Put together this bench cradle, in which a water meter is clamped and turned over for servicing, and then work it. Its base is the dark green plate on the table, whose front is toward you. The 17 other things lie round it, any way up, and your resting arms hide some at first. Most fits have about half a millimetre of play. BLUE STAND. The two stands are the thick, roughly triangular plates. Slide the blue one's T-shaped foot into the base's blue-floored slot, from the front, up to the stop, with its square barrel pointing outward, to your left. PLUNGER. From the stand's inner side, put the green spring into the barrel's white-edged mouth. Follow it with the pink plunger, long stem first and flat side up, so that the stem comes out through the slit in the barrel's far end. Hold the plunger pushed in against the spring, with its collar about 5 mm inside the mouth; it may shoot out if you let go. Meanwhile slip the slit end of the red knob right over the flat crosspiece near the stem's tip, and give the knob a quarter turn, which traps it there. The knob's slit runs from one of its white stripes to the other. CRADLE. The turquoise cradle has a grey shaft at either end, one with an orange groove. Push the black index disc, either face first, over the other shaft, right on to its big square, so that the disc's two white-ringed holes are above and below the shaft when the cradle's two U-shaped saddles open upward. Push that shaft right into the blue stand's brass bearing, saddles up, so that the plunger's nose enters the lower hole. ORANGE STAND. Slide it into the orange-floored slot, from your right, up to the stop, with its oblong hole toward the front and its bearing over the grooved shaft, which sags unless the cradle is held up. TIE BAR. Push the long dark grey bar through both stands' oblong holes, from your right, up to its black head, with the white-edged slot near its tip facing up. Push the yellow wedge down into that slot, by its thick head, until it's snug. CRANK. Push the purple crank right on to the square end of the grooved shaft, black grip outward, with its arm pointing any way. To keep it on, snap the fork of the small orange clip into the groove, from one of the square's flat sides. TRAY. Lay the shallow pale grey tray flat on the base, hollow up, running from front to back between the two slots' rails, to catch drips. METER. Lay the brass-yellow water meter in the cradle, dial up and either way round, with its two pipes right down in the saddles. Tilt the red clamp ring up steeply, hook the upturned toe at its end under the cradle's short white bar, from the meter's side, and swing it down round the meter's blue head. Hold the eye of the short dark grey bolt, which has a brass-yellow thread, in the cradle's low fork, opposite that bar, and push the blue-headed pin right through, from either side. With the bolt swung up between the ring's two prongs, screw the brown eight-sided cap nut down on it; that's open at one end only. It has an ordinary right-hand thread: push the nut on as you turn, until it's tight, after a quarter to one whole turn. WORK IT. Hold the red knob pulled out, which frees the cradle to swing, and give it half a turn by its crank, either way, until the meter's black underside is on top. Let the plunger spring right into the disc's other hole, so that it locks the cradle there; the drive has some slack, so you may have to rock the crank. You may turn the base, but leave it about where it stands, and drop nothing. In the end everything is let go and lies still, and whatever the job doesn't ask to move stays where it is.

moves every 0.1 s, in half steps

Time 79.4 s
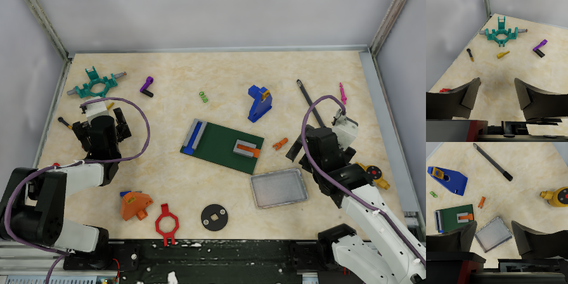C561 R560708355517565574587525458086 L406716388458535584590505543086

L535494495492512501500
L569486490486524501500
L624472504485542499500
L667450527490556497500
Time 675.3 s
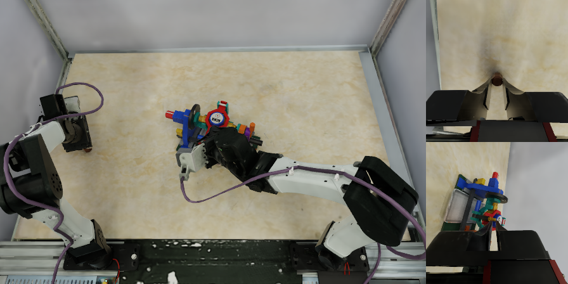C561 R491698370443544570489412546009 L388734381488587547597501523026

R505524496508502493500
R505524496508500493500
R504526494507500491500
R504526494507500491500
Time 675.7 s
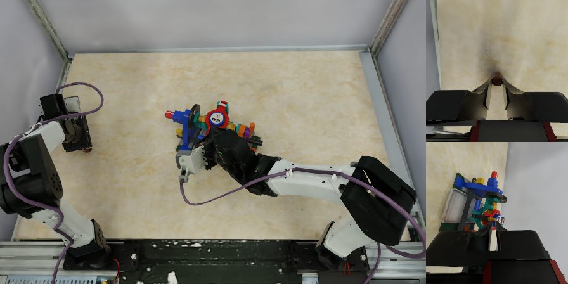C561 R490698370444541571488410543009 L388734381488587547597501523026

R506526493507500491500
R505528492507500491500
R505528492507498491500
R505528492507500491500
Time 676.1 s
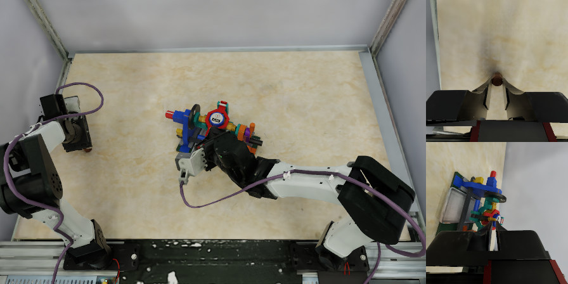C561 R490698370444539573487409539009 L388734381488587547597501523026

R505528492503498490500
R505528492501500491500
R505528492499498492500
R506528493499498492500
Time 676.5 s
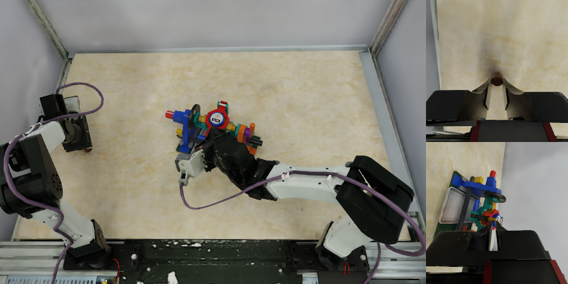C561 R490698369444537574487408537009 L388734381488587547597501523026

R506528493499498492500
R504528494497500493500
R504526494495500491500
R504526494493500492500
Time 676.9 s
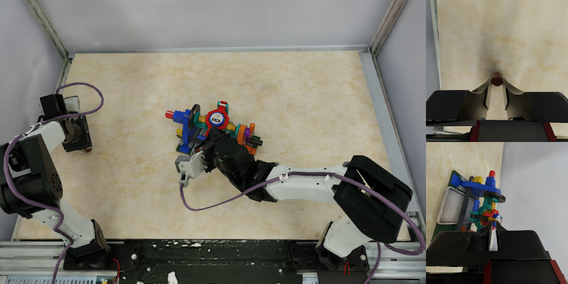C561 R490698369445536575487407534009 L388734381488587547597501523026

R506526493493498492500
R506528493495498491500 L515474483490496497490
R505528492496498491500 L528448468480492493490
R505528492496500491500 L559410471477490492490
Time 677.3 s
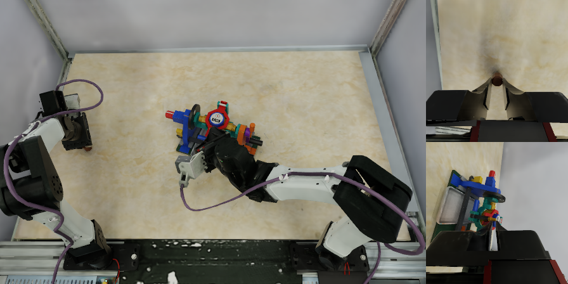C561 R490698369445535576487407534009 L390729381489588545597501523026

R505528492498500490500 L585390476475486490490
R505530490498500490500 L610390479473486491490
R505530490500498489500 L624402476469486493490
R506530489498498490500 L628416470468484495490
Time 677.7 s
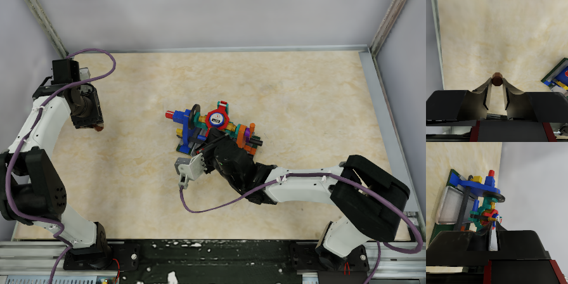C561 R490698369445533577486406531009 L408706386492589544598497522026

R507532491498498490500 L627428468466484500490
R507532491498500490500 L628444465465482505490
R507532491498500490500 L628458465464482507490
R507534491498500488500 L630468458466482511490
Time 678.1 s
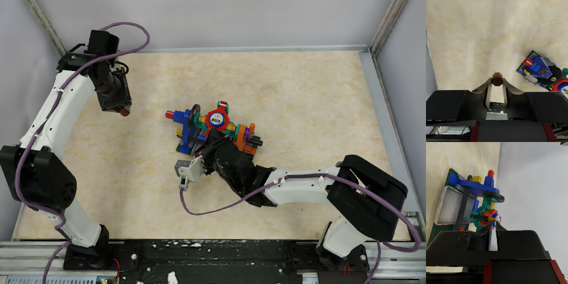C561 R490698369445531578486405527009 L433690387494592540598497521026

R507534491498500488500 L630470458469484514490
R507534491498500488500 L639478470482484514490
R509534490498500488500 L646484484492486512490
R509536490498500488500 L648498490504488505490
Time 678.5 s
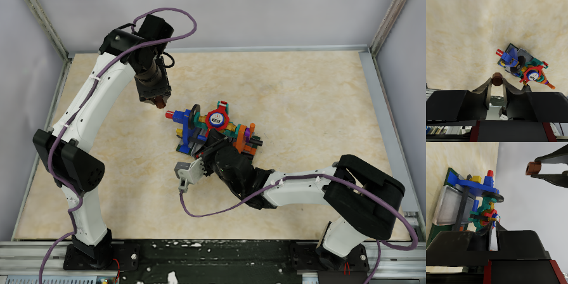C561 R490698368446529579485404524009 L461681386496592539598496520026

R509536490497500486500 L647506492513490499490
R510536492497502486500 L605522479517490494490
R510536492497502486500 L572528470522488489490
R510538492497502486500 L564542471517488494490
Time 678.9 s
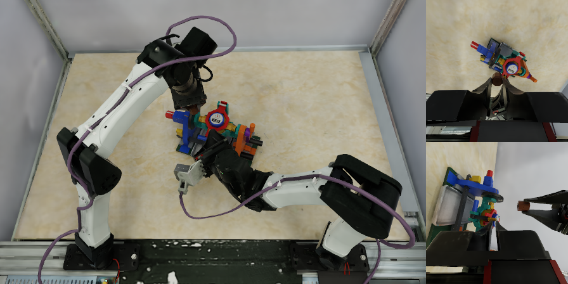C561 R490699368446527580484404521009 L480684379500590544598492518026

R512538491497502486500 L575534473518490495490
R512538491497502486492 L573526484510496503490
R512538491497502486492 L550546481498498516490
R512542493496502484495 L510552487486496529490
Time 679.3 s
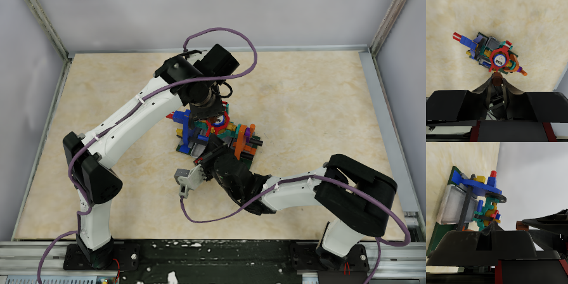C561 R490702366447528580480404520000 L492684374504588548598487515026

R512522498501502491500 L479552491477494539490
R513510501502504495500 L488538507483494532490
R513512499504504494500 L506524521492494523490
R513512499504506494500 L496532512502494510490
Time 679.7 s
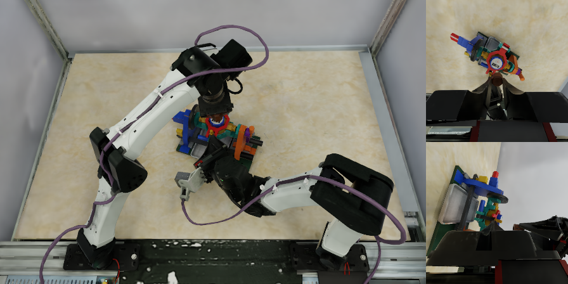C561 R490703366447527580479404518000 L496686377499589545598493516026

R513512499504506494500 L480544497509494501490
R514512499504506494500 L466548485505494502490
R514514499503506492500 L488506502514496492490
R514514499503508492500 L512476525519496488490
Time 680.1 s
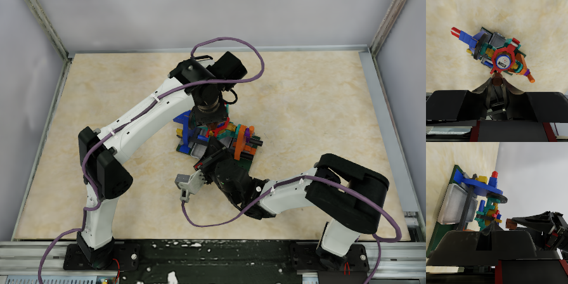C561 R490703365447524581478404514000 L492691374498590544598494517026

R514514499503508492500 L508496521511496496490
R514516499503508492500 L498514511504496505490
R517516500505508492500 L495516508502496506490
R517516500505508492500 L493516505500496506490
